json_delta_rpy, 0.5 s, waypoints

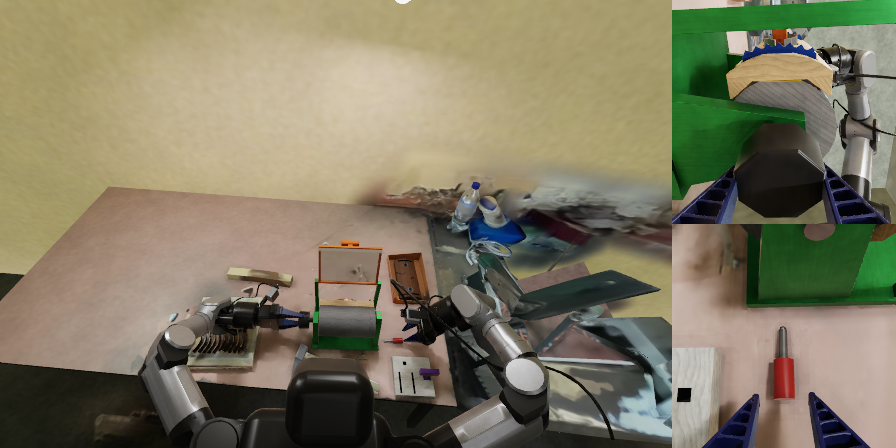R 383 -279 61, 0 58 -81, 100 0 0, 35. L 407 73 105, 0 -100 0, -4 0 100, 54. Camera -91 -22 1077, 70 -1 -71, 2 -100 3

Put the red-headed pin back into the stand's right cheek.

{"right": {"position": {"x": -0.3, "y": 8.8, "z": -33.8}, "rotation": {"roll": 0.3, "pitch": -0.7, "yaw": -0.3}, "grip": 0.35}, "left": {"grip": 0.29}}
